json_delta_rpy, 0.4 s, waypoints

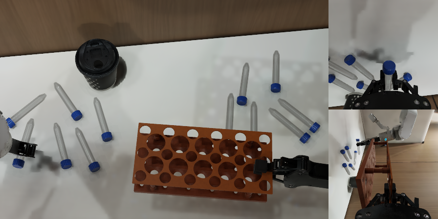R 437 -141 222, 24 97 0, -1 0 100, 4. L 567 279 58, 25 -6 -97, 25 97 0, 13. Camera 208 35 970, 42 -4 -91, -10 -100 0

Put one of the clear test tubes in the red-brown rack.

{"right": {"position": {"x": -0.1, "y": 0.1, "z": -0.2}, "grip": 0.00}, "left": {"position": {"x": -15.2, "y": -76.5, "z": 93.9}, "rotation": {"roll": -12.2, "pitch": 12.4, "yaw": 19.6}, "grip": 0.00}}
